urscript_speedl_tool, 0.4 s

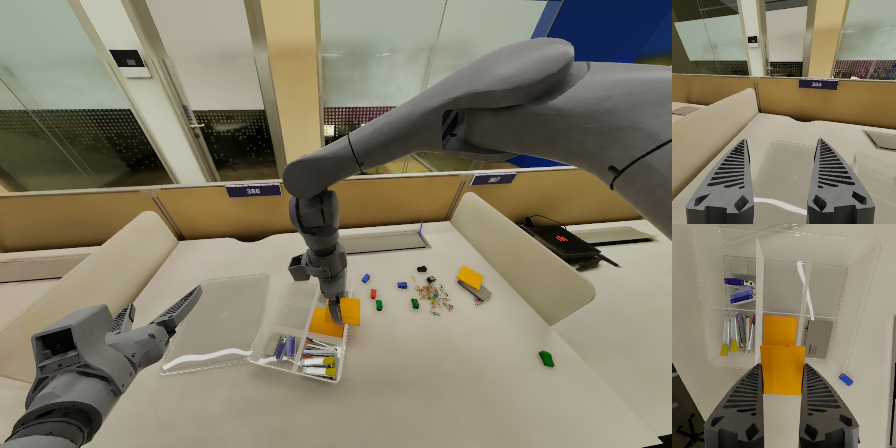R 11 529 278, 16 99 -4, 11 3 99, 72. L -385 397 228, -33 39 86, 93 0 36, 119. Base. Camera 631, 0 62 78, 100 0 0

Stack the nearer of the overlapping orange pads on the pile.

speedl(in_tool([0.069, -0.017, -0.006, -0.04, -0.01, 0.08]), a=5) # right
rq_move(125) # right
speedl(in_tool([0.000, 0.000, 0.000, 0.00, 0.00, 0.00]), a=5) # left
rq_move(2) # left
set_base([0.000, 0.000, 0.000])
